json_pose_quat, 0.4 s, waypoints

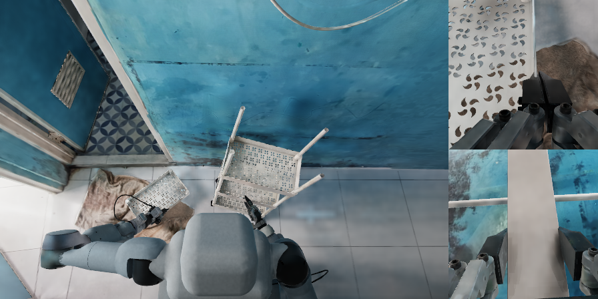R 267 -126 319, 87 50 -1, 6 -9 99, 44. L 247 297 104, 47 -54 -69, -77 -64 -2, 2. Camera 34 -2 1574, 37 -1 -93, 0 -100 1
{"right": {"position": [0.267, -0.126, 0.319], "rotation": [0.320, 0.388, 0.596, 0.626], "gripper": 0.044}, "left": {"position": [0.247, 0.297, 0.104], "rotation": [0.158, 0.832, -0.393, 0.357], "gripper": 0.002}}

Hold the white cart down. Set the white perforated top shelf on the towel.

{"right": {"rotation": [0.319, 0.389, 0.596, 0.625], "gripper": 0.000}, "left": {"position": [0.245, 0.301, 0.049], "rotation": [0.157, 0.833, -0.393, 0.355], "gripper": 0.000}}
